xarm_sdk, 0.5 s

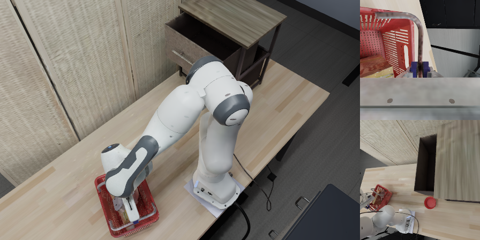R 45 379 188, -57 22 -79, -74 28 61, 8. Camera -330 514 1315, 42 -41 -81, -70 -71 0
arm.set_servo_cartesian([44.8, 379.2, 188.3, 142.5, 0.2, -110.7])
arm.set_gripper_position(87)

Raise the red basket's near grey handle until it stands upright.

arm.set_servo_cartesian([50.4, 382.4, 185.2, 138.2, 0.0, -110.7])
arm.set_gripper_position(512)
